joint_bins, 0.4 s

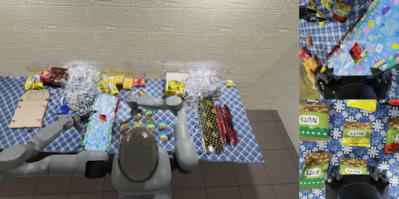R joints 10 89 -81 66 -17 25 -67, 467 51 14, -1 -5 -100, -7 100 -5, 77. L joints 57 16 18 -110 25 -19 9, 420 402 161, 49 -33 -81, -50 65 -57, 101. Camera -90 -27 1339, 48 -3 -88, -4 -100 1

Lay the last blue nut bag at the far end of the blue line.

124 127 134 128 124 129 124 214 128 128 128 128 128 128 128 254
